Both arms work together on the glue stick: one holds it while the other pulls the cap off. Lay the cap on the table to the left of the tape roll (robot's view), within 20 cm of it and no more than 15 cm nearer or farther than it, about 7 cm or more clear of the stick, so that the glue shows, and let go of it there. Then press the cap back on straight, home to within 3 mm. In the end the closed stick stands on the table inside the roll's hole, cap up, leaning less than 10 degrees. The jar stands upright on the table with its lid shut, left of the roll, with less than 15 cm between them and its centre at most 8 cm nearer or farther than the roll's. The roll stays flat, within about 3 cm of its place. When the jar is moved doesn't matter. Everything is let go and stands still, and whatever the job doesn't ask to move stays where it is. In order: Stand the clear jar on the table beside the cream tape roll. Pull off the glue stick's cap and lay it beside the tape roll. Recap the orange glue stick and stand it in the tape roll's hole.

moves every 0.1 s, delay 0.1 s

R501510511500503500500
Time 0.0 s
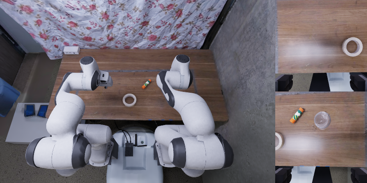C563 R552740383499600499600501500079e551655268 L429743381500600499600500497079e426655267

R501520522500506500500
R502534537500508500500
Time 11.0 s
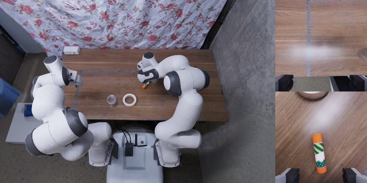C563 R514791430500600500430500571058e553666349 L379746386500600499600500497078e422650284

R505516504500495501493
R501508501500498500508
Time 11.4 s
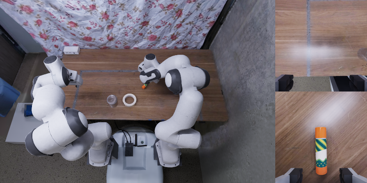C563 R516796432500600500424500565049e555669353 L379746386500600499600500497078e422650284

hold
hold
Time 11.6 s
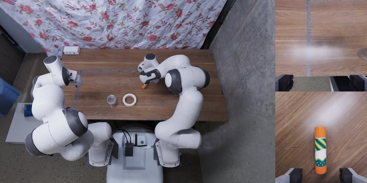C563 R516796432500600500424500565049e555669353 L379746386500600499600500497078e422650284

hold
R499507498
R498514496
R497524495
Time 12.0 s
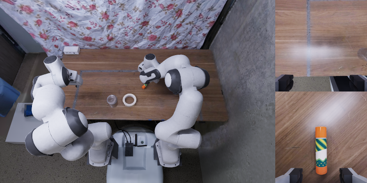C563 R516797431500600500424501565049e555669353 L379746386500600499600500497078e422650284

R497527497
R498526498
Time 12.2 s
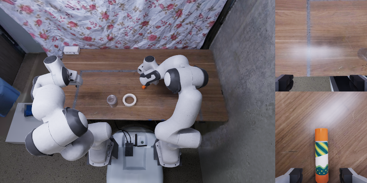C563 R515802430500600500424501565049e555671356 L379746386500600499600500497078e422650284

R498523500
R499518501
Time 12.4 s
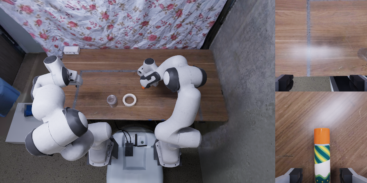C563 R515808429500600500424500565049e554674359 L379746386500600499600500497078e422650284

R500515502
R500510501
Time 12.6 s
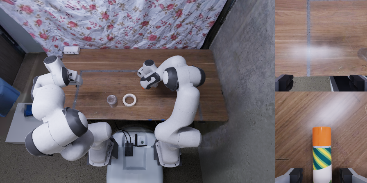C563 R515811429500600500424501565049e554676361 L379746386500600499600500497078e422650284

R499507501
R499503501500500501495
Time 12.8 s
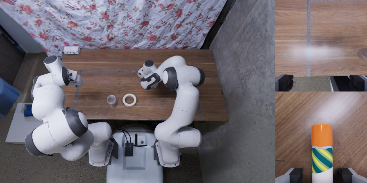C563 R515813430500600500424500565049e554677362 L379746386500600499600500497078e422650284

R499501501500500500495
R500501500500500500493
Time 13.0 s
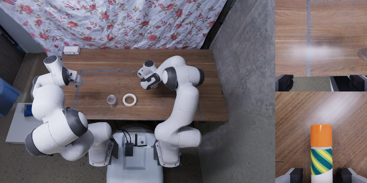C563 R515813430500600500424500565043e554678362 L379746386500600499600500497078e422650284

R499501500500500500493
R500501500500500501493
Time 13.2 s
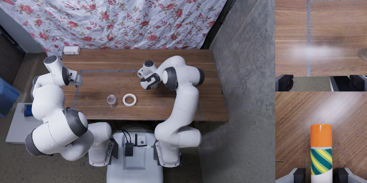C563 R515813430500600500424500564037e553678362 L379746386500600499600500497078e422650284

R500501500500500501493
R500500500500500501493
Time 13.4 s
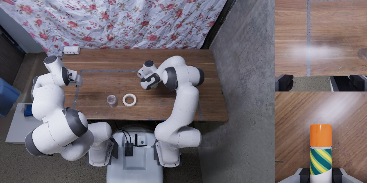C563 R515814430500600500424500565029e554678362 L379746386500600499600500497078e422650284

R499500500500500500493
R499500500500500500493
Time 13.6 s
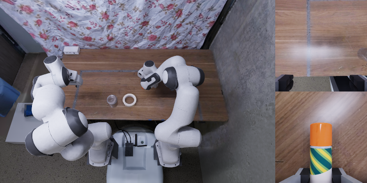C563 R515814430500600500424500564026e554678362 L379746386500600499600500497078e422650284

R500500500500500500495
R500500500500500500495
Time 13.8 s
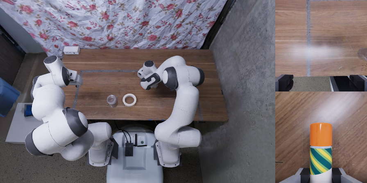C563 R515814430500600500424500564026e554678362 L379746386500600499600500497078e422650284

R500500500500500500506
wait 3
R500494500 L512502503500500497500
R500488500 L524505506500500495500
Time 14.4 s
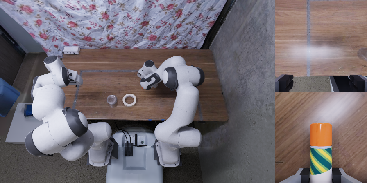C563 R515813430500600500424500564026e554678362 L379746386501600499600499497078e422650284

R500483499499501500500 L538508509500500492500
R500482497499502501500 L542509510500499491500
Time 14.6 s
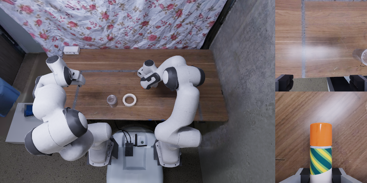C563 R515811430500600500424500565026e554677361 L385747387505600498600495497078e422650284

R498483495498503503500 L546510511500499490500
R498483494497504503500 L547511512500500490500
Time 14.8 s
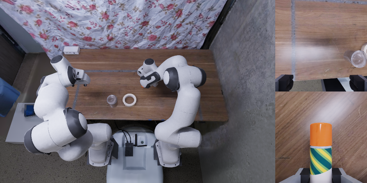C563 R514807430499600499425500566026e555674359 L394749389512599498599488497078e421650285

R497484491494507505500 L549512513500500489500
R495485490493510507500 L549512513500499489500
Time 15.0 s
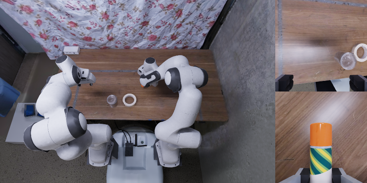C563 R514804428496600497428499569026e556673357 L405751391519598498598481497078e421650287

R494488487492512510500 L549511513500499489500
R495489487492513510500 L550511513501499490500
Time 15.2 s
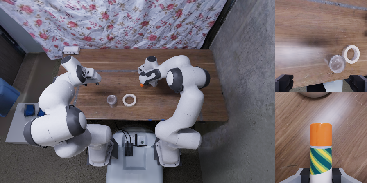C563 R513801426490599492434499575026e558671355 L415754394527596498596473498078e420649290

R493490485492514512500 L550512513501500489500
R492489485492515512500 L550512512501500489500
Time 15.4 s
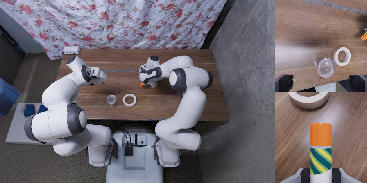C563 R511800424481597488443499582026e561671354 L426756396534594499594466498078e420649293

R492490484493516513500 L549512513500499489500
R492491484494516514500 L549511514500499489500
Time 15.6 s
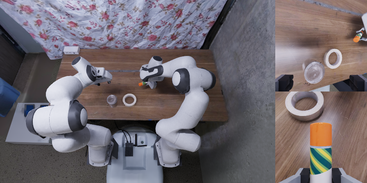C563 R510798421471595485453500588026e565670353 L436758398541591499591459499078e420649297

R491491484495515514500 L550511514500500489500
R492492485495515514500 L550511514501500489500
